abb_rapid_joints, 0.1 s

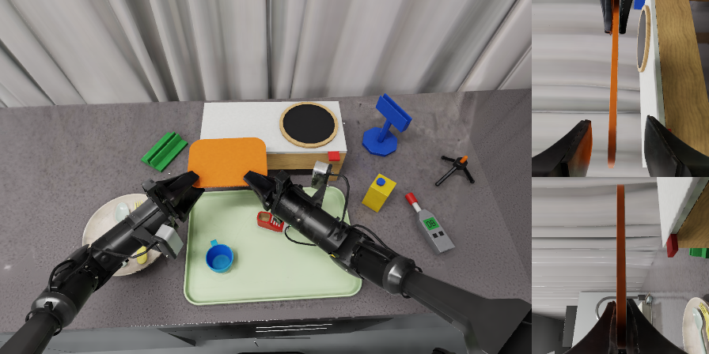R joints 40 86 -45 -17 -39 103, 330 21 192, 65 76 0, 0 0 -100, 5. L joints 0 70 -30 57 -54 45, 323 136 188, 72 -70 -2, -3 -1 -100, 36. Camera 4 -2 722, 53 0 -85, -2 -100 -1
T_ROB_R: MoveAbsJ [40.1,85.7,-44.5,-16.7,-39.3,103.1], vmax, fine, tool0;
T_ROB_R: g_MoveTo 4.8;
T_ROB_L: MoveAbsJ [0.0,70.5,-30.1,57.4,-53.8,44.9], vmax, fine, tool0;
T_ROB_L: g_MoveTo 35.6;

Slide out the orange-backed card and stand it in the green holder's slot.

T_ROB_R: g_MoveTo 0.0;
T_ROB_L: MoveAbsJ [-1.9,71.3,-31.8,56.0,-52.9,46.5], vmax, fine, tool0;
T_ROB_L: g_MoveTo 35.3;
